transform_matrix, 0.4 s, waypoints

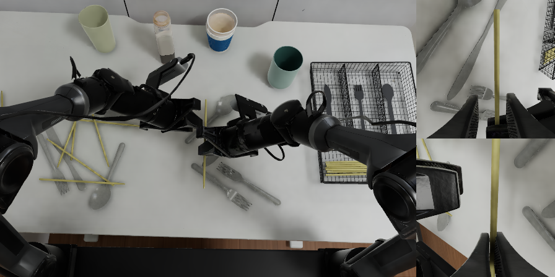R 236 -7 104, -1 68 -73, -2 -73 -68, 3. L 287 21 123, 1 -69 -72, 1 -72 69, 22. Camera -1 -1 845, 33 -1 -94, 1 -100 2
right matrix: 1.000 -0.021 -0.005 0.236 -0.012 -0.733 0.680 -0.007 -0.018 -0.680 -0.733 0.104; gripper: 0.003
left matrix: 1.000 0.009 0.015 0.287 0.017 -0.723 -0.690 0.021 0.004 0.690 -0.723 0.123; gripper: 0.022

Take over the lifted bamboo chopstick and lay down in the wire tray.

right matrix: 0.961 0.255 -0.112 0.234 0.270 -0.759 0.592 -0.094 0.066 -0.599 -0.798 0.100; gripper: 0.000
left matrix: 0.957 0.278 0.083 0.266 0.270 -0.752 -0.601 0.077 -0.105 0.597 -0.795 0.125
